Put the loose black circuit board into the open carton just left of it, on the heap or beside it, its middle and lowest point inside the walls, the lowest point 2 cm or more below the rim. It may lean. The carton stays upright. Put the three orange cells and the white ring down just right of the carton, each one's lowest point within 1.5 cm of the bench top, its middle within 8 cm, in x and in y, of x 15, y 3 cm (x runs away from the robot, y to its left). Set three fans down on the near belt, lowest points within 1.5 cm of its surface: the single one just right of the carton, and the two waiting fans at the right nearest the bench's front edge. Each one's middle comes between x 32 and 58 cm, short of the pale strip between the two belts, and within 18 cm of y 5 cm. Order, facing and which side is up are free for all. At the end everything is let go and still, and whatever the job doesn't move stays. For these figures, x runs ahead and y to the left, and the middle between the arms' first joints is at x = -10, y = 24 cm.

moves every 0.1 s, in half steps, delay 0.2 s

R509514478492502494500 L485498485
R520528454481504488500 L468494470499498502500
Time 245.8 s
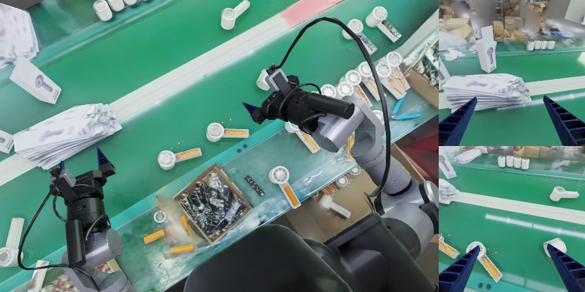C575 R527700345440555558569501572104e611675260 L403703299466526590593496537104e457699179

R523534442479504484494 L453494455497496505500
R522534441479504484494 L455494456497496505500e448484448
R523536440480504483494 L452494454495496504500e445480446
R523536440480504483500 L458494455495498504500
R523534440480504483495 L454492454498496504500
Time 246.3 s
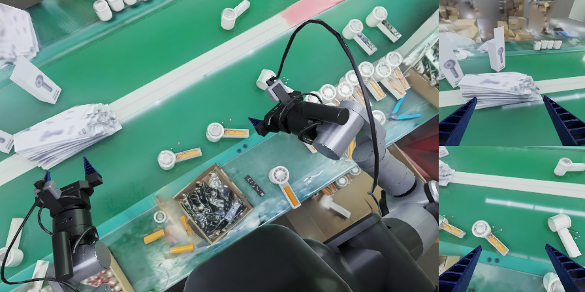C575 R533709329452574547574504567097e613673260 L392701288463527589592499539104e449696171

R523534440479506484500 L453492453497496505500
R522534441479506484495 L452492454497496505500
R522534441480504483500 L453492455
R520534440482504484495 L452494454498496504500
R521534439482506484500 L451496452495496504500
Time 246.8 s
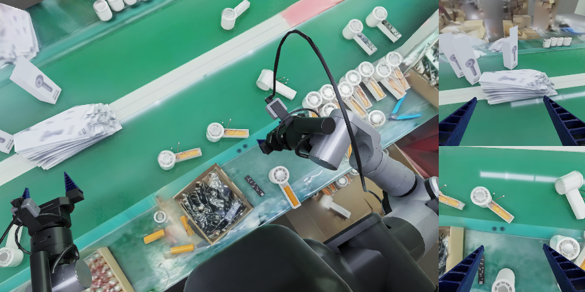C575 R540718314467588534578505562089e614671262 L381699277460528587591503541104e442691161

R523534440481506481495 L457494457497496505500
R522532441481504481500e506474528 L458494460498496504500
R513518466489502490500e514464525 L476500476
R512516473491502491500 L489500490
R512520464489504490500
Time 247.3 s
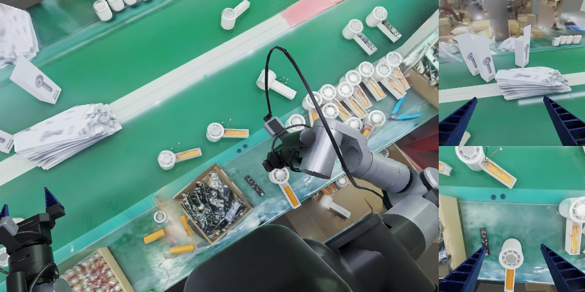C575 R545725302480595523582503558084e614669265 L372698268457528586590506544104e438687155

R512520464489502490500e502478522
R508514477492502494500e508468524
R508510484494502495500
R508510481494502495500
R508508481497502494500e501480519
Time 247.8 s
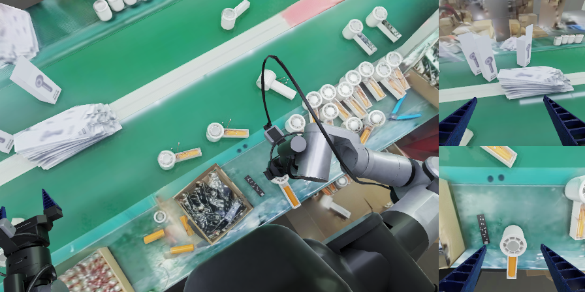C575 R547729295488598515584502555084e615664269 L372698268457528586590506544104e438687154

R503506486496502495500e504472522
R504506488
R506506489497500496500
R506506488496500495500
R504506488496500495500e500480518
